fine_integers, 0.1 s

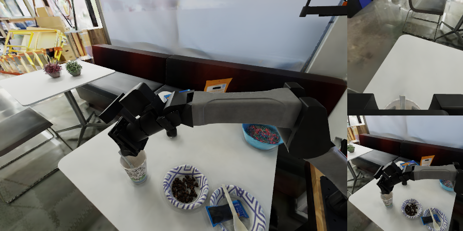R 599 239 143, 74 30 -61, 38 -93 0, 27. Camera 302 403 509, 45 -66 -60, -84 -55 -3
59939,23893,14329,-26223,-5122,-12993,2706

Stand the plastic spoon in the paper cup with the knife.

54758,22242,19255,-26935,-2666,-11976,2799
